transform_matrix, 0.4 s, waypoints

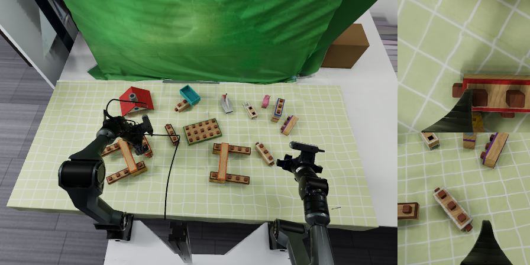R 243 -332 168, 66 -10 -75, -13 -99 2, 44. L 325 256 50, 13 -22 -97, -87 -49 0, 77. Camera -83 -6 977, 45 3 -89, 5 -100 0
right matrix: 0.744 -0.126 0.656 0.243 -0.080 -0.992 -0.099 -0.332 0.663 0.021 -0.748 0.168; gripper: 0.044
left matrix: 0.475 -0.871 0.127 0.325 -0.843 -0.492 -0.220 0.256 0.254 -0.003 -0.967 0.050; gripper: 0.077

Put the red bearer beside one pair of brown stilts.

right matrix: 0.744 -0.126 0.656 0.243 -0.081 -0.992 -0.099 -0.332 0.663 0.021 -0.748 0.168; gripper: 0.046
left matrix: 0.473 -0.872 0.124 0.325 -0.844 -0.489 -0.220 0.255 0.253 0.000 -0.968 0.049; gripper: 0.099
